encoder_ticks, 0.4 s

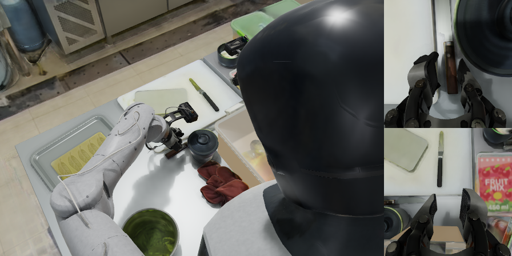R joints 2 -39 1 -95 -3 33 41, 595 -214 197, 69 15 -71, 21 -98 0, 35. L joints 13 -72 -4 -59 31 -35 -39, 528 18 37, 15 -48 -87, -98 -20 -5, 27. Camera -78 218 969, 56 -23 -80, -37 -93 0
2067,1608,2062,962,2008,2424,2517,35,2199,1233,2007,1381,2398,1648,1606,27

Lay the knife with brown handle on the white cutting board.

2067,1608,2062,962,2008,2424,2517,36,2206,1219,2011,1399,2407,1649,1618,26
